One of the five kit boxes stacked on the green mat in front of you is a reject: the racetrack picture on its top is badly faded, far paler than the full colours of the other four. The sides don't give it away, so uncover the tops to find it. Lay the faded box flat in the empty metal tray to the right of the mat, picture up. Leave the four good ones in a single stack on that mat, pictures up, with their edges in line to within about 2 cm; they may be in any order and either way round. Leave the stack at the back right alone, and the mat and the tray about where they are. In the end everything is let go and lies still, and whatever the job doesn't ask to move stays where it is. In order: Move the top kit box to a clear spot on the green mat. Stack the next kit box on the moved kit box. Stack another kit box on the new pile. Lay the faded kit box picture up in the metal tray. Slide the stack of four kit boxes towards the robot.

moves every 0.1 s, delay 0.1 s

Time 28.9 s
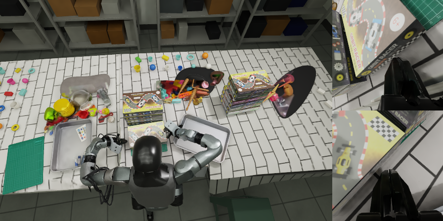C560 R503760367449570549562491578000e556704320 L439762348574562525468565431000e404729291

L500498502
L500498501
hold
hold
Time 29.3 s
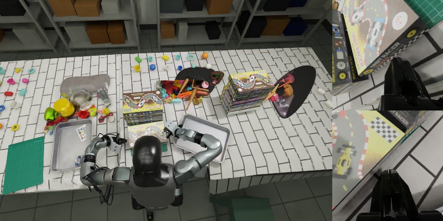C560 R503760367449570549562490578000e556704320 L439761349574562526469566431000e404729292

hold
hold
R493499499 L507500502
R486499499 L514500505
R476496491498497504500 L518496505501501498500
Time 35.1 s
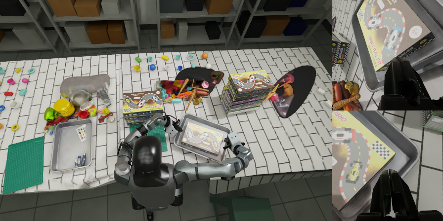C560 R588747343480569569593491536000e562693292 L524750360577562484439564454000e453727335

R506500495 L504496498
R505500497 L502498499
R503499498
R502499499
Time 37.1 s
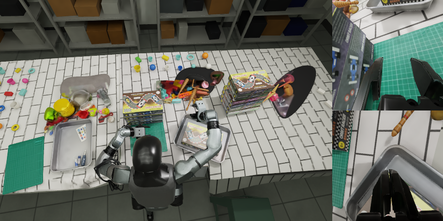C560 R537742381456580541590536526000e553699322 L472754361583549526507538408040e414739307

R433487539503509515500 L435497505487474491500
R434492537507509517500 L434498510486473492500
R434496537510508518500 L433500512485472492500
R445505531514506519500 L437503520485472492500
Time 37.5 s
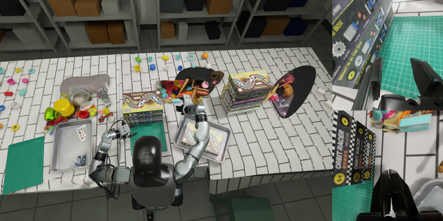C560 R516744394448571548585550517000e542705333 L450753363576548544539520410040e409737298

R455512525516504519500 L441506526484472492500
R468515515521494513500e498538496 L450509536484473492500
R471511509525485509500e493531497 L456513542483473493500
R481507505529478499500 L468520547483474493500
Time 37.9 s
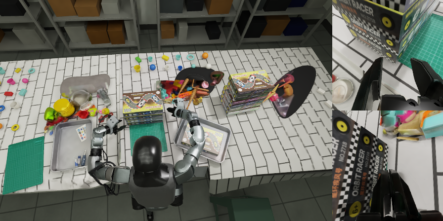C560 R504754400439555557575563519000e539717333 L434753373565549558564505423040e409735302

R486504502529475494500 L475526548482474494500
R488502499524477491500 L485529539484478495500
R490502497518481491500 L490529529486480496500
R492495500512488494500 L492522512491488499500
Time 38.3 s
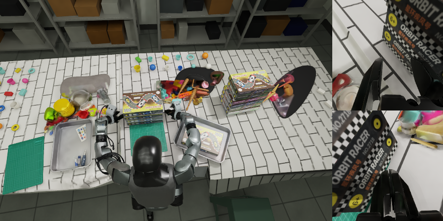C560 R499761400426541553567549556000e535723333 L429757394551553567584485448040e417731320

R492492501507492497500 L492512503495494501500
R492490502504495499500 L493506498498498502500
R491491501503496500500 L495503499
R491490501503497500500 L496501499
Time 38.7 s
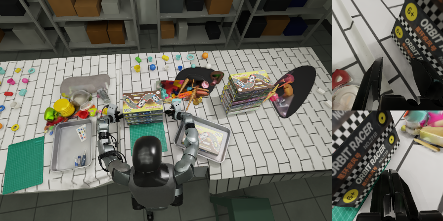C560 R500761400424541551565543562000e533723334 L428761396547557568587481455040e420731323

R490490501503497500500 L497501499
R492493501502497500500 L498500499
R497496501 L498500499
R500498501
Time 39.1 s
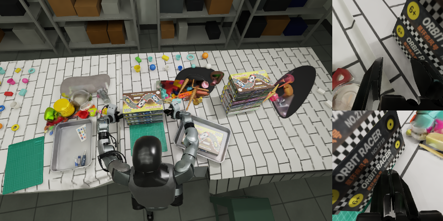C560 R497759400423540550564542565000e532723335 L427761396546557568588482456040e420731323

hold
hold
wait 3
R495500498 L507501500
R491500497 L513501501
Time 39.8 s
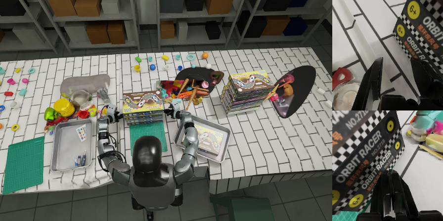C560 R497759401423540550564541565000e532723335 L427761395546558568588482456040e419731323

R476495491500497503500 L525496501500504496500
R466490488500494506500 L534491502502507492500
R467483489501493508500 L533485503503508490500
R465475488502490510500 L538478504506510489500
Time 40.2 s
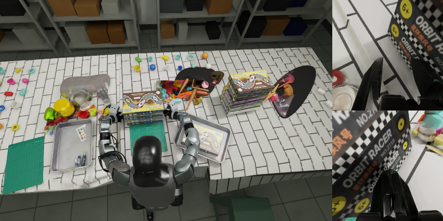C560 R494759400424541550564539566000e534723334 L430762395545559567588483456040e420732323

R466471488502490511500 L535473504506510489500
R467467489502490512500 L534468504507511490500
R467470488502490512500 L533473504506511490500
R466474488502490511500 L532477504506510490500
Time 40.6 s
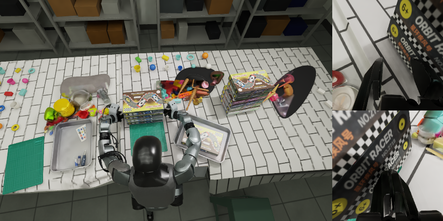C560 R494757400424541550565539565000e535722334 L431759395545558567588483456039e420731323

R467477489502490511500 L533481503505510490500
R467478489502490511500 L532481503505510490500
R467478489502490511500 L532482503505510490500
R467478489502490511500 L532482504505510491500
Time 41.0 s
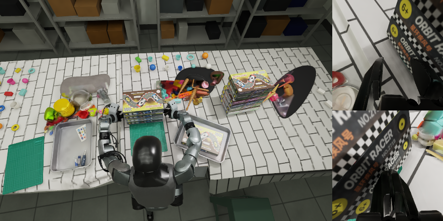C560 R494756400424541551565539565000e536722333 L431759395546558567588482456039e420731323

R467478489502490511500 L532482504506510491500
R467478489502489511500 L532482504506510491500
R467478485502489511500 L532482500505510491500
R468478482502489511500 L532483496505510490500
R468478476502489511500 L531484489505509490500
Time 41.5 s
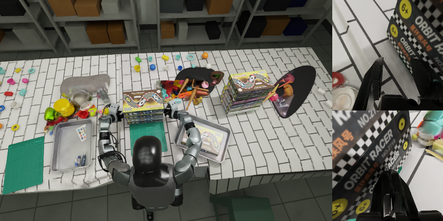C560 R494756399424541551565539565000e537722333 L431758395546558568588483455039e419732322

R469479473501489511500 L531484484505509490500
R469478470501489511500 L531483482505508491500
R470477470502489511500 L530482481505508491500
R470479472502490511500 L529484483505508491500
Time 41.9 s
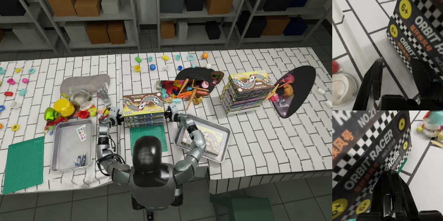C560 R495757394424542549564540566000e542723330 L432759388546558567588482456039e417735317

R469480474502490512500 L528485485505508491500
R470481479502490512500 L528487491506508491500
R470481482502490512500 L528488495506509491500
R470482486502490512500 L527490499505509490500
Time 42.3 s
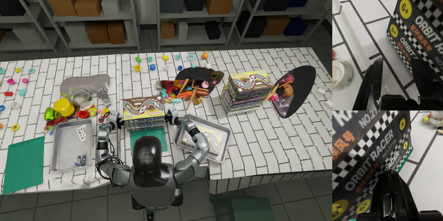C560 R495759389423543548564540566000e546724327 L432760383544559568589483457039e415738312

R470483487502491511500 L527492500505509490500
R472486487501491510500 L527493500503509490500
R472488486500491509500 L527494499502508491500
R472488486500491509500 L526493499502509491500
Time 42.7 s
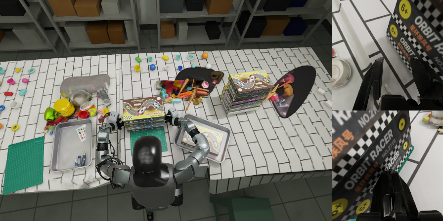C560 R495759389423541549563540566000e546725326 L432761383544558568589482457039e415739311

R472488486500491509500 L527491500503509491500
R472488486500491509500 L527490500503509491500
R473488486500491509500 L526489500504509491500
R473488486500491509500 L527490500503509491500
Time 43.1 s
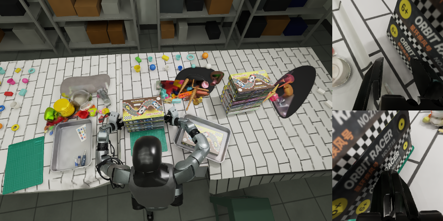C560 R495759389423541549563540566000e546725326 L432762383544558568589482458039e416739311

R472488486500491509500 L527490500503509491500
R472488486500491509500 L527490500503509491500
R473488486499491509500 L527489500504509491500
R495490497499495505500 L508493499502503496500
R517493507499499500500 L488496497501498501500
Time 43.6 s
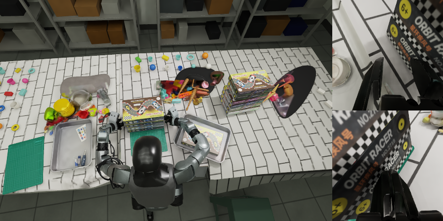C560 R495759389423541549563540566000e546724326 L432762382544558568589482458039e415739311

R516481508 L486487496
R515470510 L482478495
R516469505 L483474493
R514466502 L486473492
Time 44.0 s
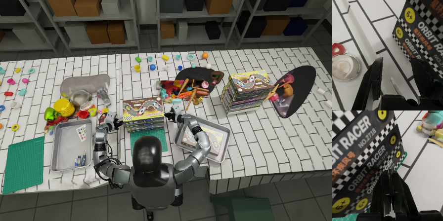C560 R500753391422542547562539568000e547720327 L427757381543558569589483458040e413736310

R507476500499500503500 L492482495
R502488499499500503500 L497491498
R499495499500500503500 L500496500
R500495501 L499497500
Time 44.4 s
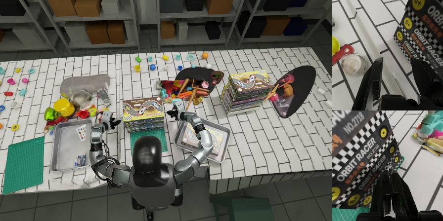C560 R502747391422542547562540567000e549717327 L424752379544558569589483458040e411733310

R500495501 L499498500
R501495502 L499498500
R501497501
R501498501
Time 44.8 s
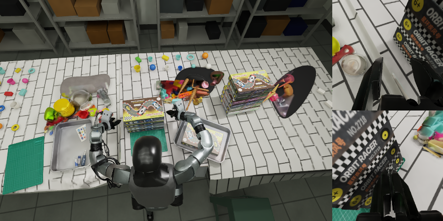C560 R502746391422541547561540568000e549717326 L424752379544558569589482458040e411733310

hold
hold
R507494500500500500540 L496495498
R514488500500500500540 L491490496
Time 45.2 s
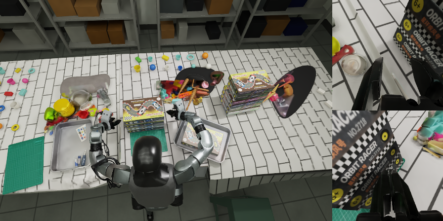C560 R503745391421540547561541568005e550716326 L424751379544557569589482458040e411733309

R515487499499500500530 L491489495
R512489498499500500510 L493491495
R506494498 L497495497
R502497499 L499498499
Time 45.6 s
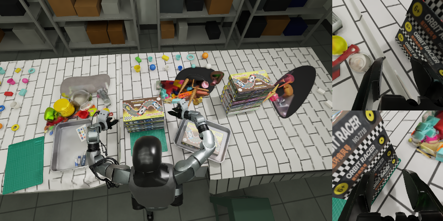C560 R507742391422540548562541567039e551714325 L421748378544558569589482458040e409730309

R498499499
hold
hold
hold
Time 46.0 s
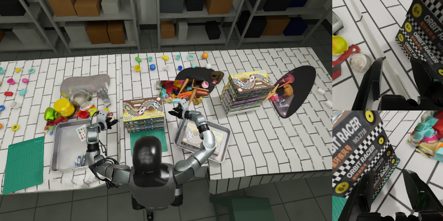C560 R508741391422540548562541567039e552714325 L421748378544557569589482458040e409730309

hold
hold
hold
hold
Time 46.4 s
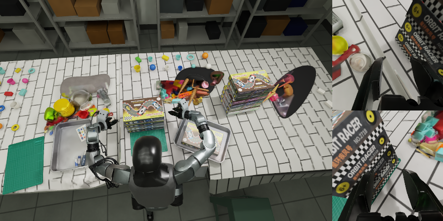C560 R508741390422540547562541567039e551714325 L421748378544557569589482458040e409730309

hold
hold
hold
hold
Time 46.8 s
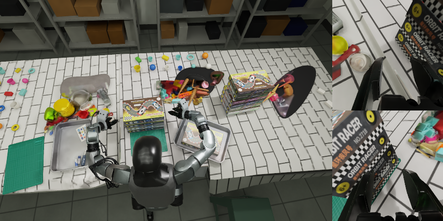C560 R508741390422540547562541567039e551714325 L421748378544557569589482458040e409730309

hold
hold
hold
hold
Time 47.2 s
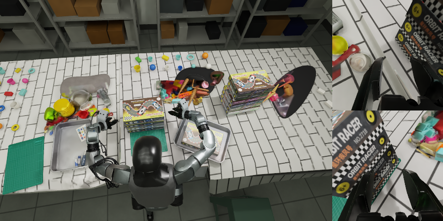C560 R508741390422540547562541567039e551714325 L421748378544557569589482458040e409730309

done
